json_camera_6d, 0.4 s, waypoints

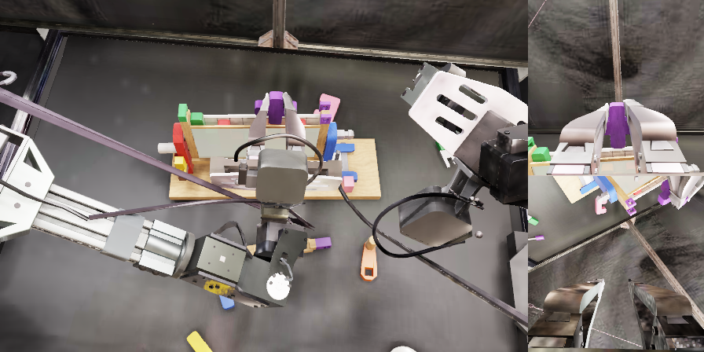R 176 -91 482, -16 -45 88, -87 -36 -34, 27. L 14 -89 568, 3 -94 33, 100 4 3, 15. Camera 699, -1 -43 -90
{"right": {"position": [0.176, -0.091, 0.482], "rotation": [-0.475, 0.815, 0.332, -0.865, -0.364, -0.344], "gripper": 0.027}, "left": {"position": [0.014, -0.089, 0.568], "rotation": [0.045, -0.331, -0.943, 0.999, 0.042, 0.033], "gripper": 0.015}}

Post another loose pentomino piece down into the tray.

{"right": {"position": [0.176, -0.091, 0.482], "rotation": [-0.476, 0.814, 0.332, -0.865, -0.365, -0.344], "gripper": 0.027}, "left": {"position": [0.013, -0.092, 0.586], "rotation": [0.026, -0.225, -0.974, 0.999, -0.015, 0.030], "gripper": 0.000}}
